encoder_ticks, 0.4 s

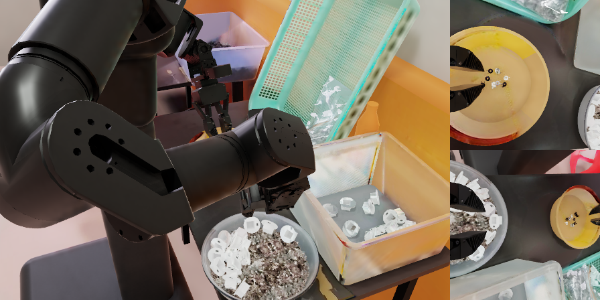R joints 56 -53 -16 -137 6 23 54, 187 -257 117, 10 49 -87, 98 -21 0, 29. L joints 3 48 -42 -130 -12 48 -46, 248 90 59, 7 -50 -86, -99 -11 -1, 19. Camera -104 -782 686, 31 75 -58, 92 -39 0
2689,1446,1861,495,2114,2309,2659,29,2078,2598,1575,573,1911,2593,1526,19

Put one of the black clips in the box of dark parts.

2689,1446,1861,495,2114,2309,2659,28,2093,2540,1545,623,1891,2603,1574,19
